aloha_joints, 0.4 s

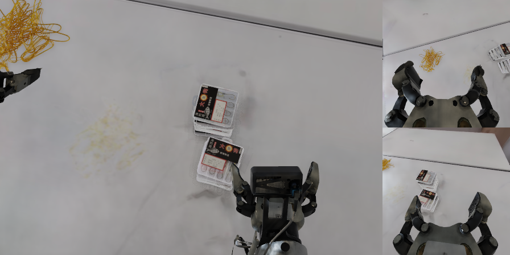R joints -111 -82 68 -122 -96 12 23, 385 -106 142, 92 17 -35, 18 -98 1, 120. L joints 87 -75 -111 -118 58 -26 -64, 463 335 224, 79 -23 -56, -29 -96 -1, 120. Camera 191 -9 1031, 25 5 -97, 18 -98 0
[1.519, -1.310, -1.933, -2.054, 1.006, -0.449, -1.112, 1.00, -1.940, -1.430, 1.191, -2.133, -1.672, 0.214, 0.405, 1.00]

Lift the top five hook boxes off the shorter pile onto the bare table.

[1.519, -1.310, -1.933, -2.054, 1.006, -0.449, -1.112, 1.00, -1.973, -1.484, 1.082, -1.922, -1.723, 0.293, 0.089, 1.00]
